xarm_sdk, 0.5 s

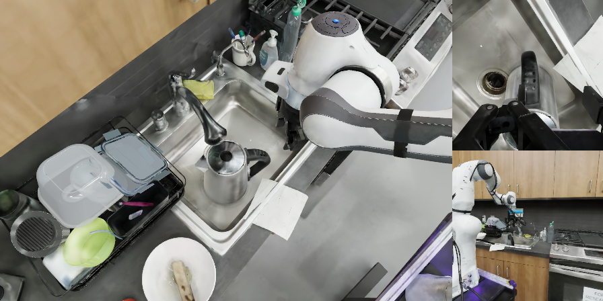R 558 76 325, 2 4 -100, -89 46 0, 65. Camera 371 430 977, 34 -29 -89, -64 -77 1
arm.set_servo_cartesian([558.4, 75.7, 324.5, -179.9, 2.5, -117.3])
arm.set_gripper_position(615)

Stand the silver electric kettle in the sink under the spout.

arm.set_servo_cartesian([532.4, 66.4, 344.2, -179.9, 3.8, -116.8])
